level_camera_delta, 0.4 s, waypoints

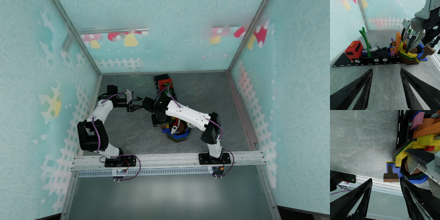R -31 779 331, -4 100 3, 97 3 25, 60. L -166 765 470, 91 35 20, 21 2 -98, 56. Camera 953, -1 88 48, 100 1 0

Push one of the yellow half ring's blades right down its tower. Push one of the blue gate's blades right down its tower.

R473459499509501507499 L530470499498512505491
